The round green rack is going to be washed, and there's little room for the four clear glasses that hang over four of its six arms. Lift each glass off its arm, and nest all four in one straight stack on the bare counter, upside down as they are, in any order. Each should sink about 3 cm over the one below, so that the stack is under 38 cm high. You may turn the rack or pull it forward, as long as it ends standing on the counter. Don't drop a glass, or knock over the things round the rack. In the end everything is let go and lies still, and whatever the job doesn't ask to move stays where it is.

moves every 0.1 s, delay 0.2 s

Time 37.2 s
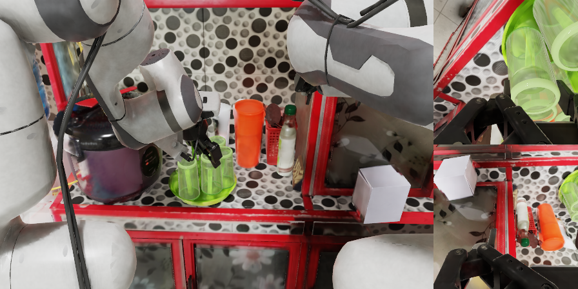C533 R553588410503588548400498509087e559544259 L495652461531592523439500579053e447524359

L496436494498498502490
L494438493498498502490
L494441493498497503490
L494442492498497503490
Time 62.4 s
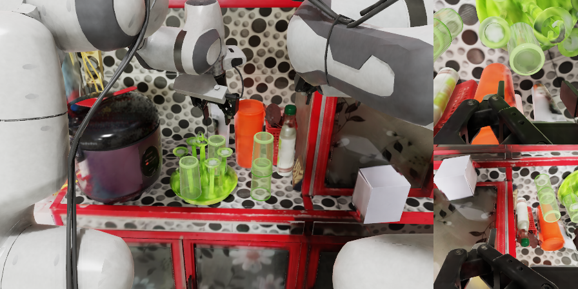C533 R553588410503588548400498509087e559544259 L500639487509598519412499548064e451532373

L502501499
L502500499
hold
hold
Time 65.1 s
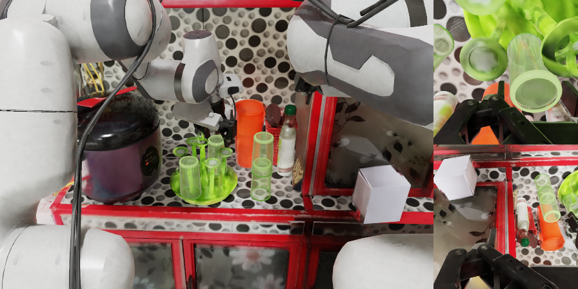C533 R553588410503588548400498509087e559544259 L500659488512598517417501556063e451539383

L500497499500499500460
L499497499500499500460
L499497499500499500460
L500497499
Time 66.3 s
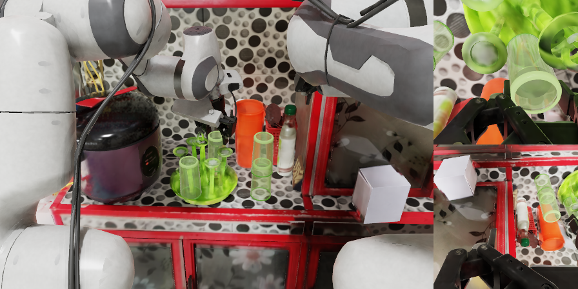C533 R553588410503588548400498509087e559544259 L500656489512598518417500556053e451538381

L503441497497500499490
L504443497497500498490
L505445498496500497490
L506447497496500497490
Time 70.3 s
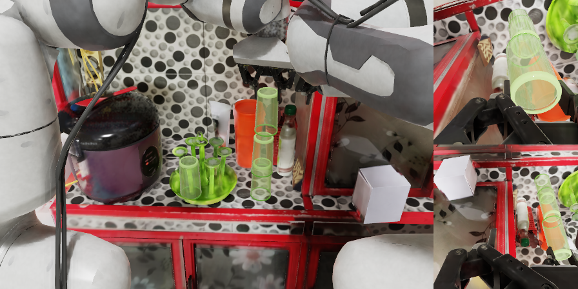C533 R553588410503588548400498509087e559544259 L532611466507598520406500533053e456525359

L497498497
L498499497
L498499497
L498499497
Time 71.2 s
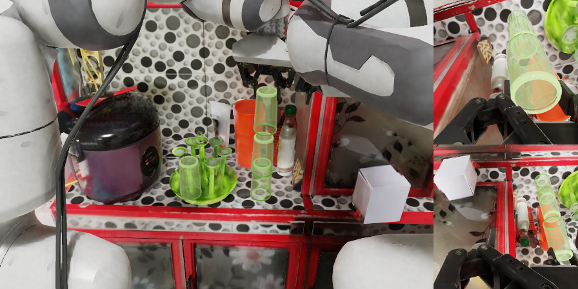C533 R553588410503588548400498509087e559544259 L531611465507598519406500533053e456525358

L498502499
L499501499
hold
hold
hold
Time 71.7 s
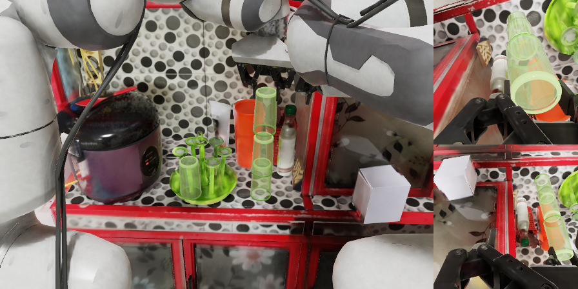C533 R553588410503588548400498509087e559544259 L531611465506598519405500533053e455525358

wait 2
L501505502
L501509502
L501510502
L502510503
L502509505
L503507506
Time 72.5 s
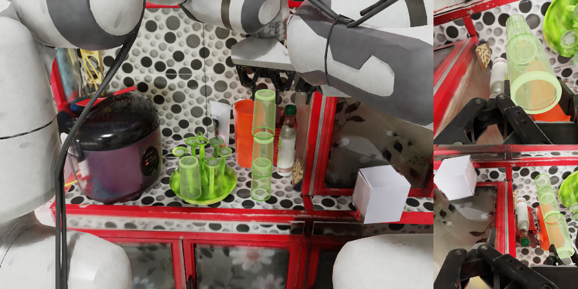C533 R553588410503588548400498509087e559544259 L530612464506598518406499533053e455525358

L503505506
L504504507
L504503507
L504503507
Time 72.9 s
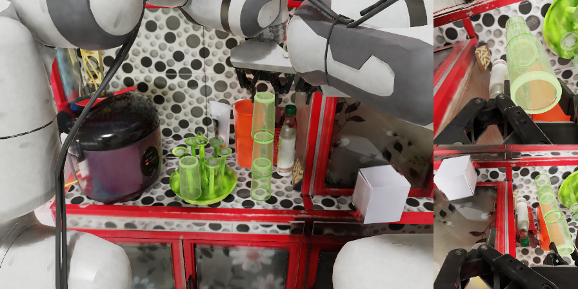C533 R553588410503588548400498509087e559544259 L530614464506598518406499533053e455525358

L504503507
L503503506
L503504504
L502503503
L502501501
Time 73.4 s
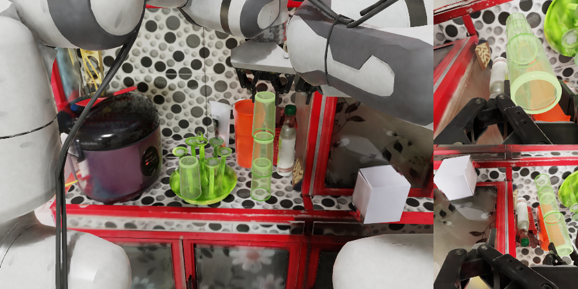C533 R553588410503588548400498509087e559544259 L530614465506598519406500533053e455525358

L501502501
L501503500
L501505500
L501507500
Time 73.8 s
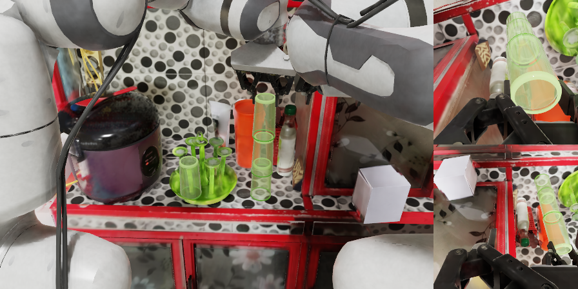C533 R553588410503588548400498509087e559544259 L530615465507598519406500533053e456526359

L501506499
L501504499
L500502498
L500500498
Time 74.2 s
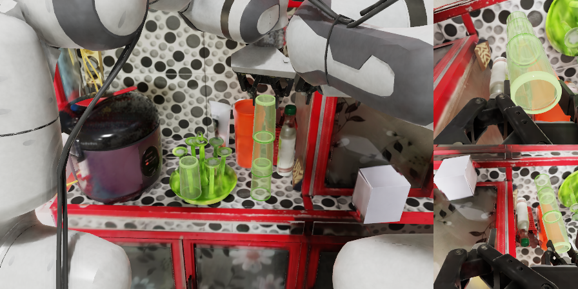C533 R553588410503588548400498509087e559544259 L531617466507598519406500533053e456526360

L500500498
L500500498
L500500498
L500500498
L500500498
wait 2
L499499499
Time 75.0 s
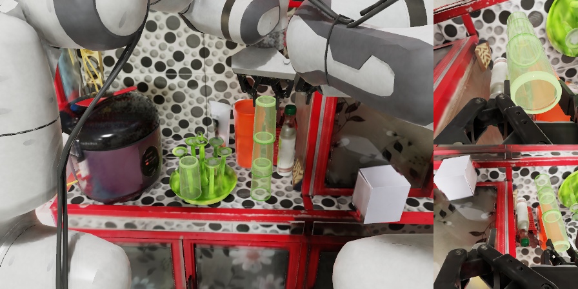C533 R553588410503588548400498509087e559544259 L531617466507598519406500534053e456526360

L499498499
L499502499
L498506499
L498510499
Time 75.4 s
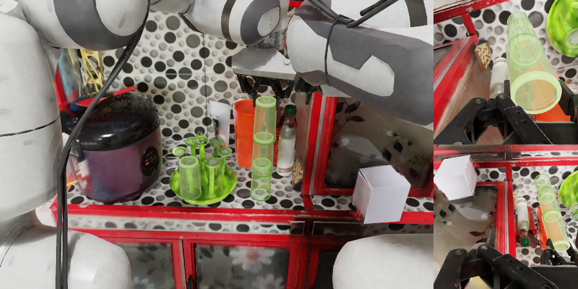C533 R553588410503588548400498509087e559544259 L531617465507598519406500533053e456526360

L498512499
L499512499
L500511500
L501508500
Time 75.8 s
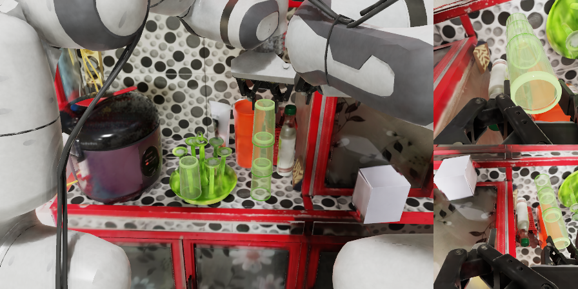C533 R553588410503588548400498509087e559544259 L530620465507598519406500533053e456526360

L501506501
L502504501
L502504502
L502503502500500499521
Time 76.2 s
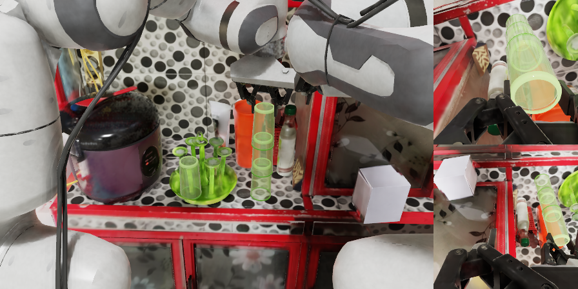C533 R553588410503588548400498509087e559544259 L530622465507598520406500533053e456526360

L502503502500500499521
L501503502500500500521
L501503501499500500514
L501503500499500500505
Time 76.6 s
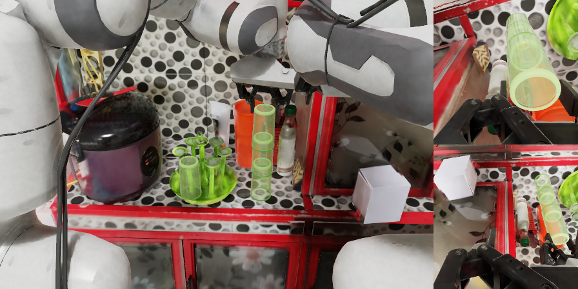C533 R553588410503588548400498509087e559544259 L530622465507598520406500533064e456526360

L501503500
hold
hold
hold
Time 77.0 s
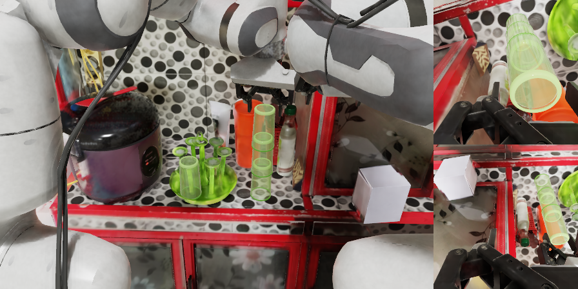C533 R553588410503588548400498509087e559544259 L530622465507598520406500533074e456526361

hold
L501498501
L501498501
L501482501
L500466500
L499452498
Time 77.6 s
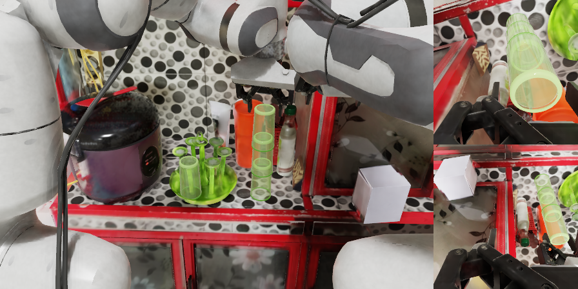C533 R553588410503588548400498509087e559544259 L530622465507598520406500533074e456526361

L496444494
L481458491499495500490
L467475490499490500490
L458492489498487500493
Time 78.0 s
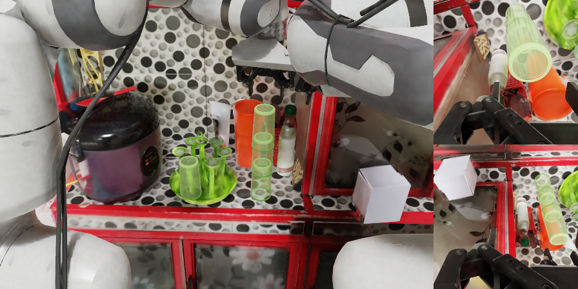C533 R553588410503588548400498509087e559544259 L531612468507597522405500532074e456526359

L450506488498484500500
L447513486499482499500
L454513485500483499500
L456516485502482499500
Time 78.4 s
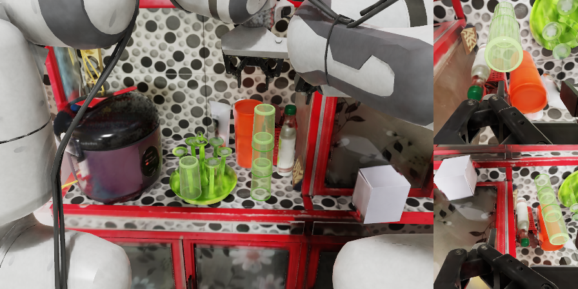C533 R553588410503588548400498509087e559544259 L521607469504597523402499519064e453523355

L456518485503480499500
L463515486503484499500
L461518487504483500500
L459521487504480501500
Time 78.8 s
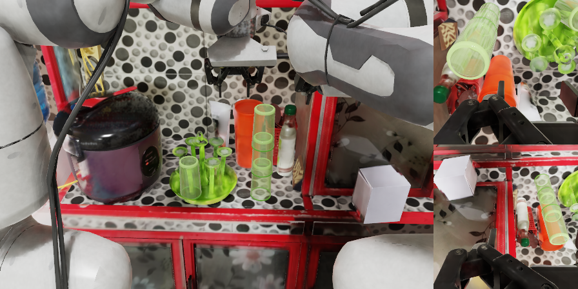C533 R553588410503588548400498509087e559544259 L511611468501597524400500503064e451522352

L467516488503485501500
L467520487504483501500
L466523487504481501500
L463528486505478502500
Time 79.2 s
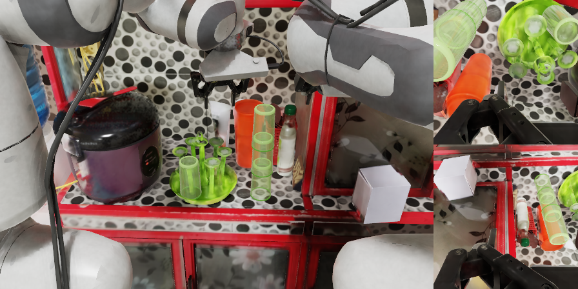C533 R553588410503588548400498509087e559544259 L501618467496597525401501483064e449521350

L461532486505476502500
L463531486504477502500
L468528487504479501500
L473523489503483501500
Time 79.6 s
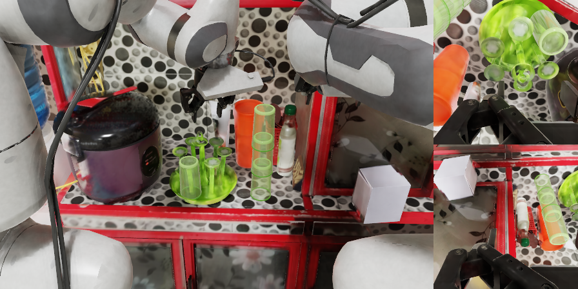C533 R553588410503588548400498509087e559544259 L492626466488596527408500461064e449521349

L481516493503489501500
L484514494503491501500
L486512495502492500500
L486512495502492500500
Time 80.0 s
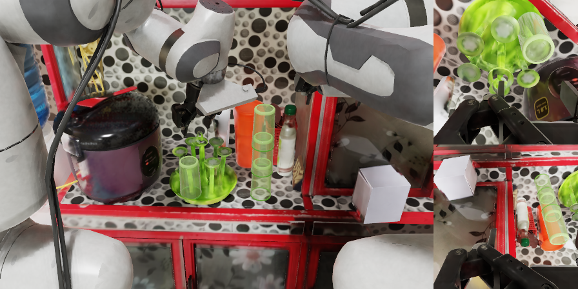C533 R553588410503588548400498509087e559544259 L485633464482595526416499446064e448521350

L486512496502493500500
L487511496502494501500
L488511496502495501500
L489510496502495500500
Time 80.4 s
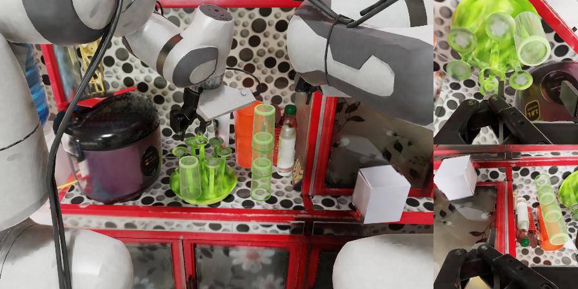C533 R553588410503588548400498509087e559544259 L483635463480595526420500439064e448521351

L489510496501496500500
L490507496501497500500
L491505497
L493503497
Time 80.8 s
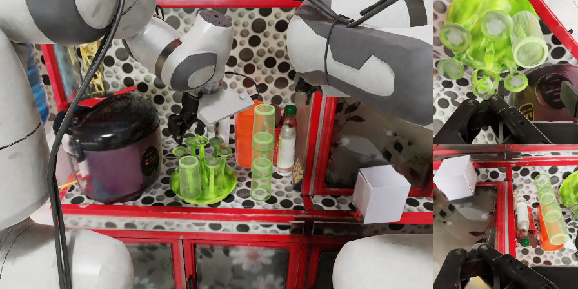C533 R553588410503588548400498509087e559544259 L481638463478594525423500436064e448522352

L494502497
L494502497
L494502497
L495501497
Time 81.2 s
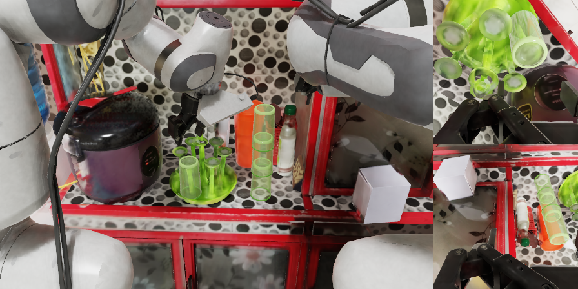C533 R553588410503588548400498509087e559544259 L480638463478594525424500434064e448522352

L496500497
L498498497
L500497498
L500497498
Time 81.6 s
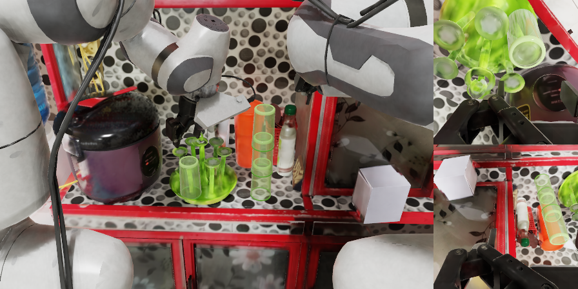C533 R553588410503588548400498509087e559544259 L479640463478594525424500434064e448522352

L501497498
L500498499
hold
hold
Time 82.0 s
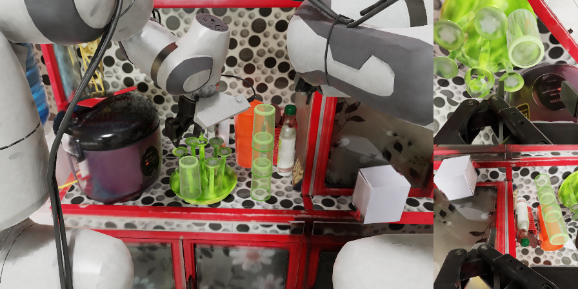C533 R553588410503588548400498509087e559544259 L479639462478594526424500435064e448522351

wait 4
L502516500498499499500
L504531500496499497500
L505538500496499496500
L505545502497499496500
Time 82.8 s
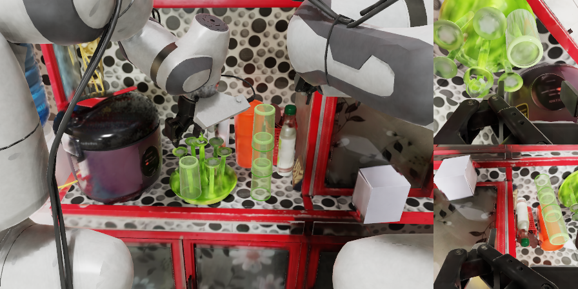C533 R553588410503588548400498509087e559544259 L479640461478594526425500434064e448522352

L504548504498499497500
L503544505
L502539506
L502528506
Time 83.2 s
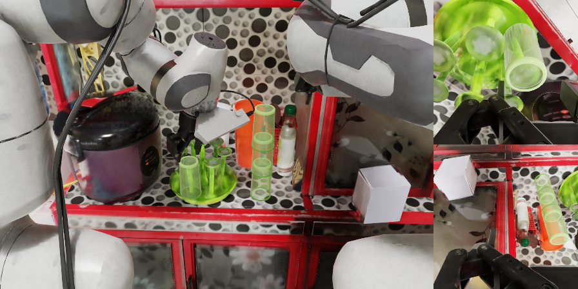C533 R553588410503588548400498509087e559544259 L479651460480595522425500434064e449524358

L501519506
L501510507
L501505507
L501503507
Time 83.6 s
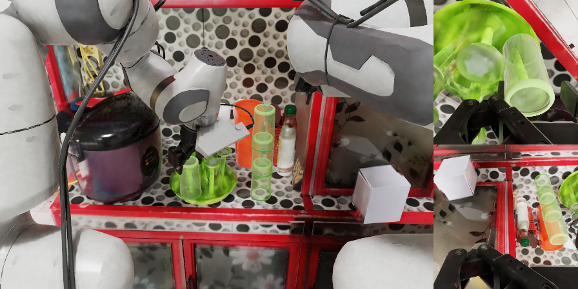C533 R553588410503588548400498509087e559544259 L480659460481596521425500434064e449526363

L501503507
L501503507
L502503506
L503503505
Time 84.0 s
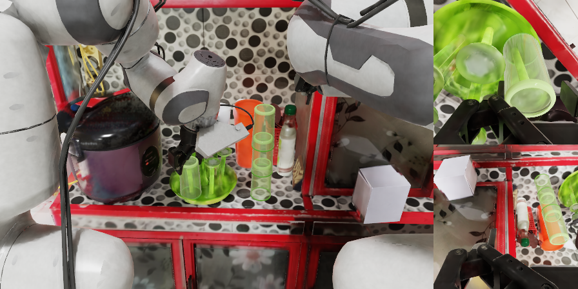C533 R553588410503588548400498509087e559544259 L479659460481596522425500434064e449526364

L503502504
L502501503500500500460
L501500502500500500460
L499499500500500500460
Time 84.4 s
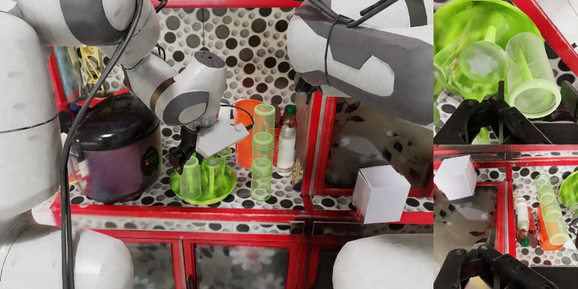C533 R553588410503588548400498509087e559544259 L480660462481596522425500434063e450527365

L499499499500500500460
L499499499500500500460
L499499499500500500460
hold
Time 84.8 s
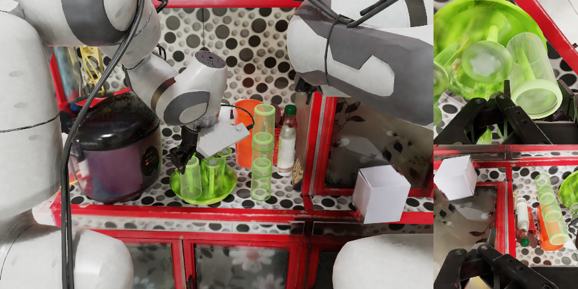C533 R553588410503588548400498509087e559544259 L480660462481596522425501434053e450527365

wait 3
L499481499
L499464499
L499447499
L498435497
L499429494
L500429492
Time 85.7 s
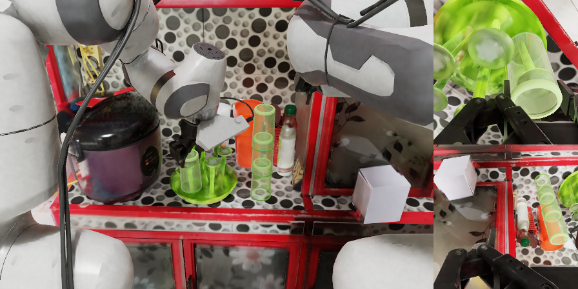C533 R553588410503588548400498509087e559544259 L480654464482595523426502433053e449525361

L501432491497501501490
L501434490497502501490
L504437491497507500490
L506438491496512500490
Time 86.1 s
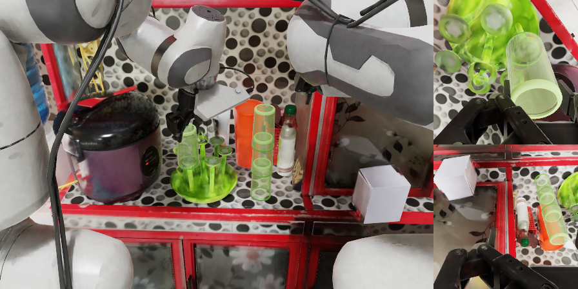C533 R553588410503588548400498509087e559544259 L479634464481595525426502433053e448521351

L509440492496519500490
L510442492496524500490
L512445493497527500490
L513447492497528500490
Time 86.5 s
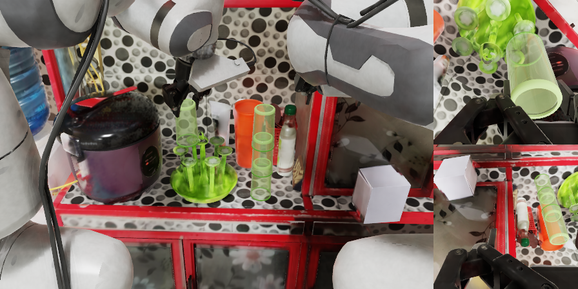C533 R553588410503588548400498509087e559544259 L480617465483595527419502441053e446519343

L515450493496528500490
L518452493496528500490
L523457494496529500490
L527461495496529500490
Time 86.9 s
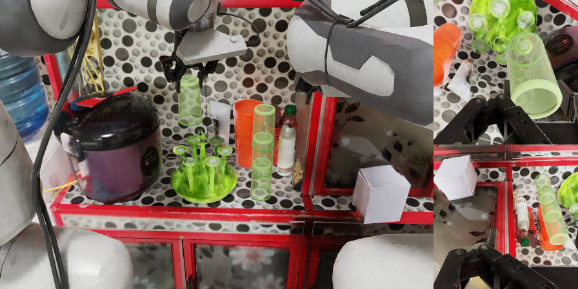C533 R553588410503588548400498509087e559544259 L483602465489595530406501465053e445518336

L533468495496529500490
L538473496496529499490
L544480496496530499490
L549485497496530499490
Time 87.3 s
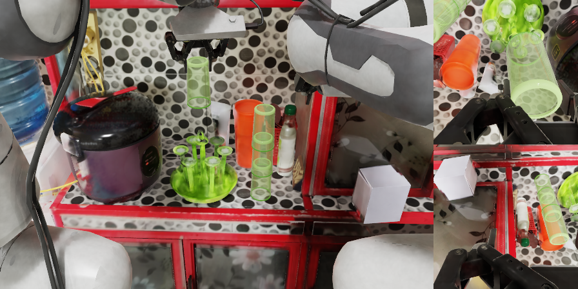C533 R553588410503588548400498509087e559544259 L490591465497595532400500491053e445518335

L538491498496522499490
L541497500496520499490
L544501500496521499490
L544502500496520499490
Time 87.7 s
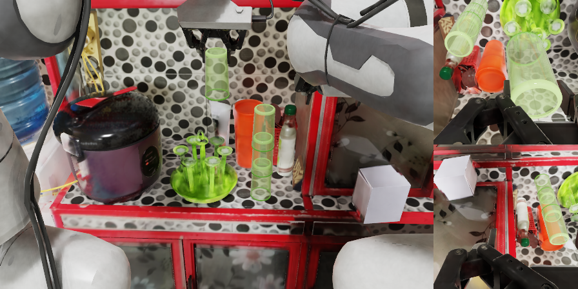C533 R553588410503588548400498509087e559544259 L500586464504595532401499514053e445518335

L549503500496520499490
L549502501496520499490
L547502501497519499490
L537501500497515499490
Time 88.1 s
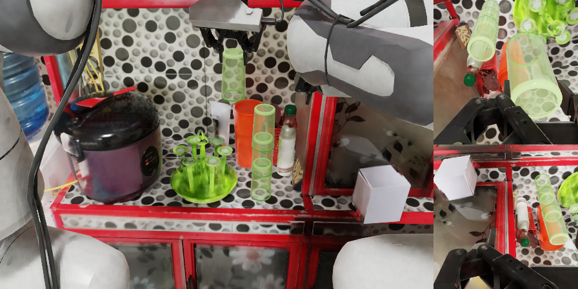C533 R553588410503588548400498509087e559544259 L512587464509595530405498532053e447519340

L532503500497513499490
L527504499497511498490
L525504499497511498490
L524504498497510498490
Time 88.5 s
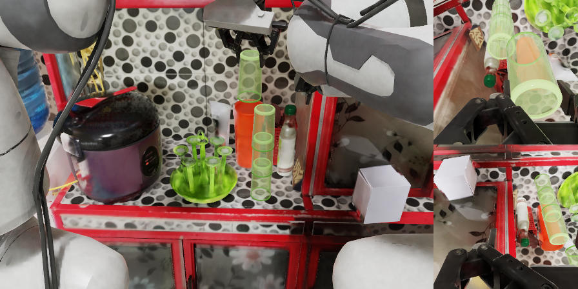C533 R553588410503588548400498509087e559544259 L521589465511595529410497544053e450520344

L522503499497509498490
L521503499497508498490
L520503499498507497490
L520502498498507497490
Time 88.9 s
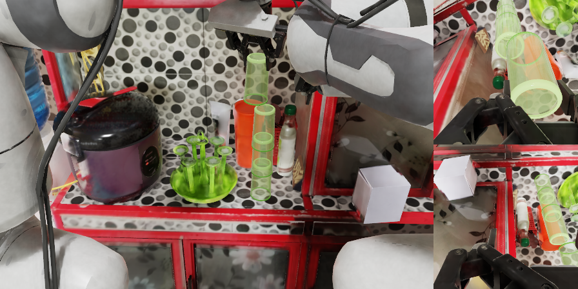C533 R553588410503588548400498509087e559544259 L525590465513595527413497550053e451521347

L519502498498507497490
L517500498498506497490
L515499499498505497490
L513498499498504497490
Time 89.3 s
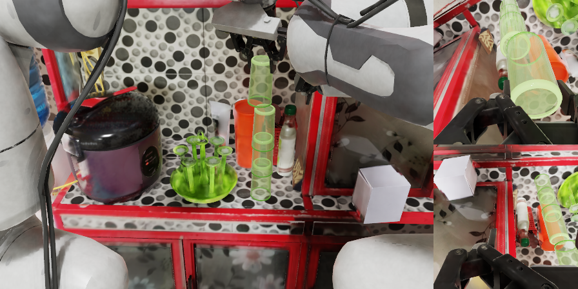C533 R553588410503588548400498509087e559544259 L527592465513596526415498553053e452521348

L512498499498504497490
L512498498498504497490
L511498498498503497490
L509498498499503498490
